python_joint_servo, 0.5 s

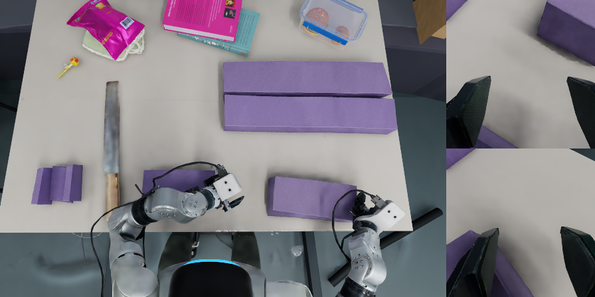R joints 19 -41 -43 -12 74 43 -21, 206 -436 59, 68 -45 -58, -65 -73 -19, 48. L joints -49 29 -33 -33 -86 75 35, 234 -56 82, 36 -68 -64, -88 -48 2, 61. Camera 151 7 854, 24 -4 -97, 2 -100 4
right.servo_j([0.331, -0.720, -0.757, -0.201, 1.296, 0.743, -0.368])
right.gripper.move(0.048)
left.servo_j([-0.860, 0.499, -0.581, -0.570, -1.493, 1.303, 0.607])
left.gripper.move(0.061)

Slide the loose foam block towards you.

right.servo_j([0.418, -0.772, -0.726, -0.082, 1.125, 0.623, 0.016])
left.servo_j([-0.850, 0.404, -0.740, -0.458, -1.201, 1.178, 0.480])
left.gripper.move(0.062)
